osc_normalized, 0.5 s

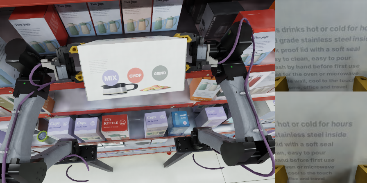R 201 -147 465, 0 100 0, 61 0 79, 68. L 195 124 460, -3 -100 1, -61 1 -79, 66. Camera -155 -6 840, 51 -3 -86, -8 -100 -2

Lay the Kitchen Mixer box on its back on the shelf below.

[-0.092, 0.012, 0.215, 0.001, 0.019, 0.018, -0.46, -0.021, 0.047, 0.142, 0.033, 0.092, 0.005, -0.43]
